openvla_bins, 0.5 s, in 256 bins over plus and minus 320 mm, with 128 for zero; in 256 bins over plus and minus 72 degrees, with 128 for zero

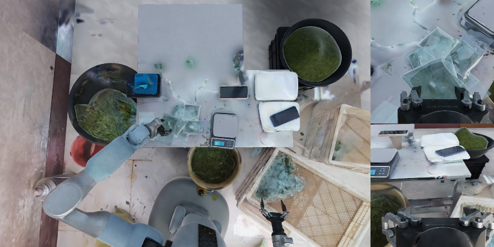R 475 413 1077, 9 -74 67, 100 9 -3, 104. L -100 10 1123, 35 -14 92, 61 78 -11, 65. Camera 1253, -1 -10 -99

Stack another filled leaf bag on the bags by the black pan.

128 128 128 128 128 128 255 82 135 121 131 133 180 146
